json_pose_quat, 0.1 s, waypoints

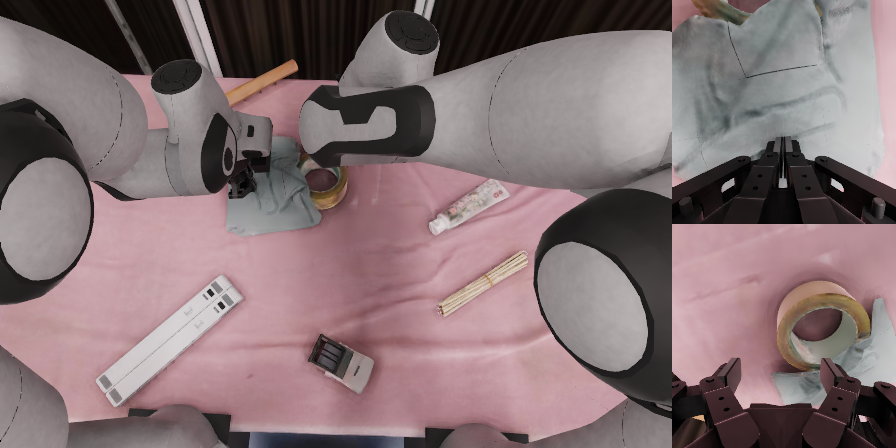R 543 24 112, 12 28 -95, -93 38 0, 70. L 480 184 26, 1 -14 -99, -100 -5 0, 1. Camera 90 1 853, 36 1 -93, 6 -100 1
{"right": {"position": [0.543, 0.024, 0.112], "rotation": [0.129, -0.552, 0.819, 0.087], "gripper": 0.070}, "left": {"position": [0.480, 0.184, 0.026], "rotation": [0.047, 0.723, -0.687, 0.050], "gripper": 0.001}}

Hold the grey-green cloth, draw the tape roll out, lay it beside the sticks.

{"right": {"position": [0.542, 0.024, 0.102], "rotation": [0.130, -0.552, 0.819, 0.087], "gripper": 0.046}, "left": {"position": [0.480, 0.184, 0.022], "rotation": [0.048, 0.723, -0.688, 0.049], "gripper": 0.000}}
